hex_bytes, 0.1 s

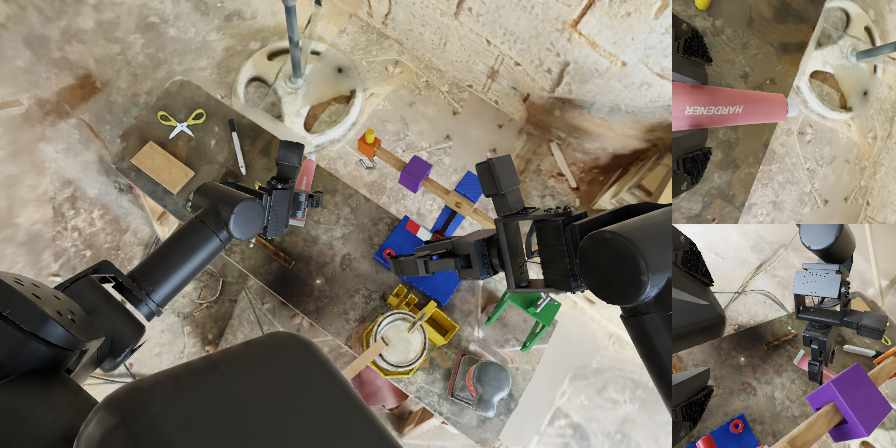R 113 682 207, -65 74 20, 73 52 44, 59. L -82 946 443, 14 83 54, 97 -2 -23, 40. Camera 995, 0 93 36, 100 0 0

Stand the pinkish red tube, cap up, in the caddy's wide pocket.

8008008008008008004CE7AC8A773B77C88B81CFFF
